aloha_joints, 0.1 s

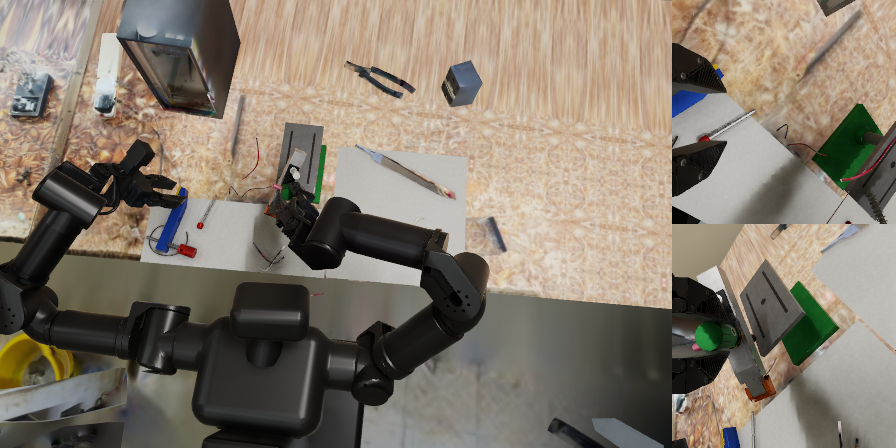R joints 30 -147 -69 -126 27 -35 45, 387 22 240, 60 33 -73, -69 67 -26, 29. L joints -1 88 29 -123 71 79 -43, 384 326 144, 27 -45 -85, -71 -69 14, 48. Camera -20 -146 1445, 28 3 -96, 13 -99 0
[-0.012, 1.544, 0.512, -2.138, 1.248, 1.373, -0.746, 0.47, 0.518, -2.567, -1.203, -2.200, 0.468, -0.606, 0.779, 0.28]

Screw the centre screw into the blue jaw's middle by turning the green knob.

[-0.001, 1.634, 0.491, -2.098, 1.386, 1.389, -0.625, 0.48, 0.545, -2.532, -1.224, -2.207, 0.554, -0.642, 0.723, 0.00]
